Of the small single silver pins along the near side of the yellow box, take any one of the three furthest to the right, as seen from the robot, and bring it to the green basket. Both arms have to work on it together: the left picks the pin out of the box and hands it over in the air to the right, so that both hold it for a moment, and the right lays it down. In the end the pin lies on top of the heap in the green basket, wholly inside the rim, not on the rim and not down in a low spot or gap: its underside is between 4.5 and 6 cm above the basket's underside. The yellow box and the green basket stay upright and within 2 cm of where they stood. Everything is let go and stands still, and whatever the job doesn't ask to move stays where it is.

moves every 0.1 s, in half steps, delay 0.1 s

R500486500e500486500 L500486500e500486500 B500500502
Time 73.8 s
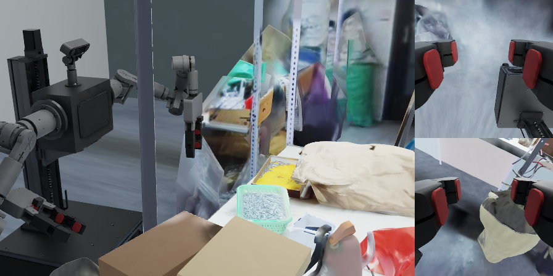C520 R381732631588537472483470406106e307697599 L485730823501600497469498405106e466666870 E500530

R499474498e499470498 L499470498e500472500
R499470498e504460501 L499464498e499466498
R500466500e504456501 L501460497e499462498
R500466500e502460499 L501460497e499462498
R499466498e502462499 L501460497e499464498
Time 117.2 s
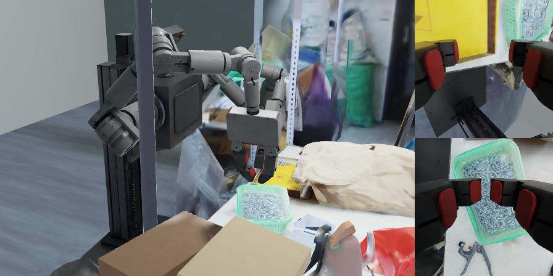C520 R546688648511596526593499463003e467571607 L558707710476576439467435432106e566674818 E500530

L498506501e503494507
L501506502
hold
hold
hold
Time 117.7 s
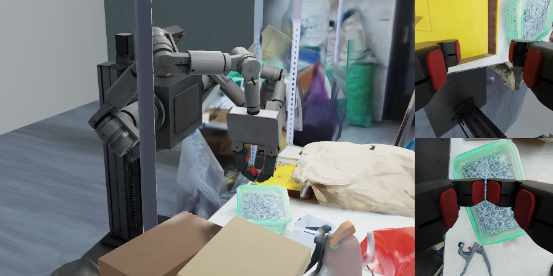C520 R547688648511596526593499463003e468571606 L558708710476576439467435432106e566674819 E500530

hold
hold
hold
hold
hold
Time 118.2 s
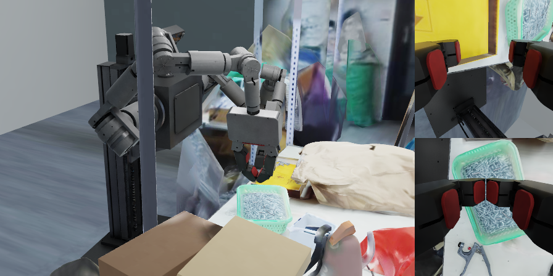C520 R547688648511596526593499463007e468572605 L558708710476576439467435432106e566674819 E500530

hold
hold
hold
hold
hold
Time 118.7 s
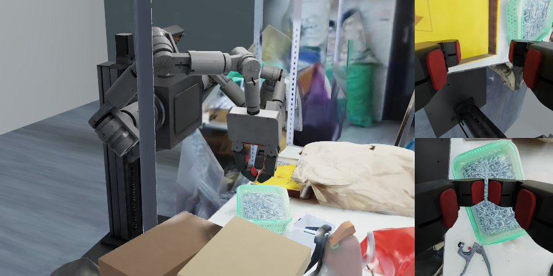C520 R547688648511596526593499463003e468572605 L558708710476576439467435432106e566674819 E500530

hold
hold
hold
hold
hold
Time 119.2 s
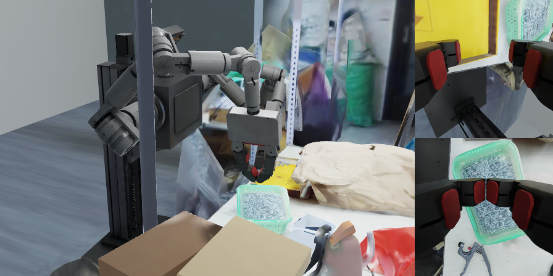C520 R547688648511596526593499463010e468572605 L558708710476576439467435432106e566674819 E500530

hold
hold
hold
hold
hold
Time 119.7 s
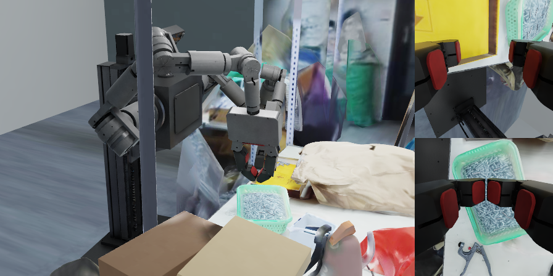C520 R547688648511596526593499463003e468572605 L558708710476576439467435432106e566674819 E500530

hold
hold
hold
hold
hold
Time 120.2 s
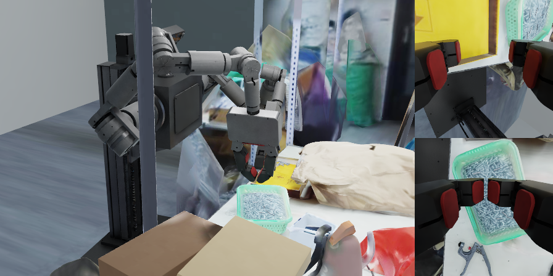C520 R546688648511596526593499463007e468572605 L558708710476576439467435432106e566674819 E500530

hold
hold
hold
hold
hold
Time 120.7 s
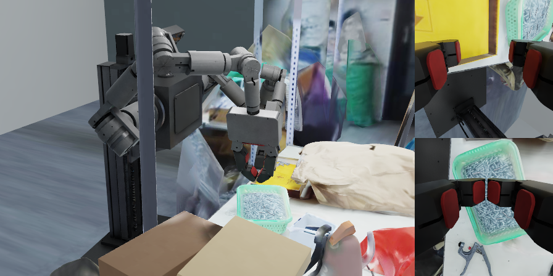C520 R546688648511596526593500463003e468572605 L558708710476576439467435432106e566674819 E500530

hold
hold
hold
hold
hold
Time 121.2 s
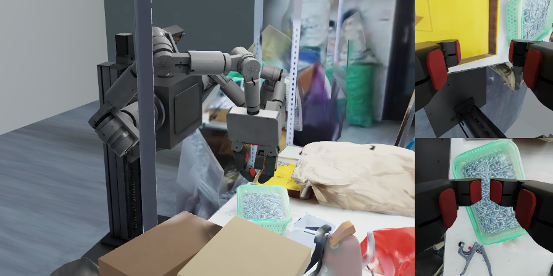C520 R546688648511596526593500463003e468572605 L558708710476576439467435432106e566674819 E500530

hold
hold
hold
hold
hold
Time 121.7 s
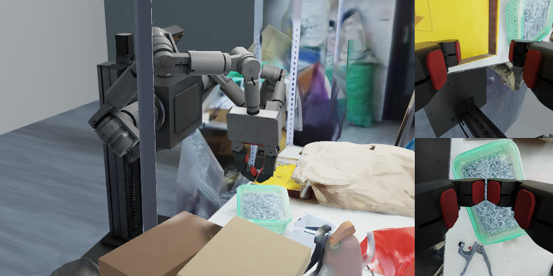C520 R546688648511596526593500463003e468572605 L558708710476576439467435432106e566674819 E500530

hold
hold
hold
hold
hold
